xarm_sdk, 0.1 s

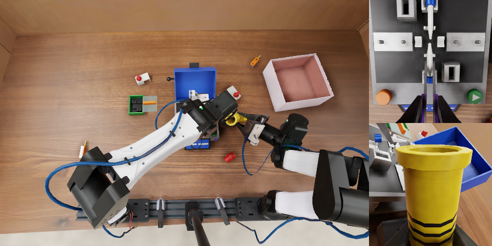R 302 -165 94, 59 77 -24, 72 -37 59, 34. L 271 -20 120, 29 -1 -96, 3 -100 2, 15. Camera 63 31 787, 31 -1 -95, -1 -100 0
right.set_servo_cartesian([301.9, -164.9, 93.9, 112.1, -50.4, 125.0])
right.set_gripper_position(303)
left.set_servo_cartesian([270.7, -20.3, 119.5, 179.0, -17.0, 1.9])
left.set_gripper_position(131)

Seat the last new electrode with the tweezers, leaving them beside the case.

right.set_servo_cartesian([301.7, -164.8, 93.9, 112.1, -50.4, 125.2])
right.set_gripper_position(193)
left.set_servo_cartesian([270.0, -20.5, 115.4, 179.2, -16.8, 1.8])
left.set_gripper_position(109)
